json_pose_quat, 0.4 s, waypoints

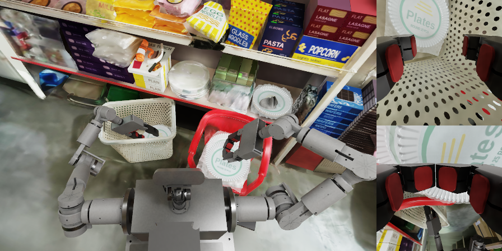R 343 -243 499, 15 40 -90, -95 30 -2, 1. L 602 215 229, 15 -49 -86, 0 -87 50, 106. Camera -191 -7 1616, 53 -3 -84, -2 -100 2
{"right": {"position": [0.343, -0.243, 0.499], "rotation": [0.183, -0.577, 0.786, 0.122], "gripper": 0.001}, "left": {"position": [0.602, 0.215, 0.229], "rotation": [0.256, 0.964, 0.019, 0.072], "gripper": 0.106}}

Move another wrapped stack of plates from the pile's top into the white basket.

{"right": {"position": [0.329, -0.240, 0.499], "rotation": [0.181, -0.574, 0.789, 0.124], "gripper": 0.000}, "left": {"position": [0.588, 0.188, 0.356], "rotation": [0.313, 0.948, -0.014, 0.064]}}
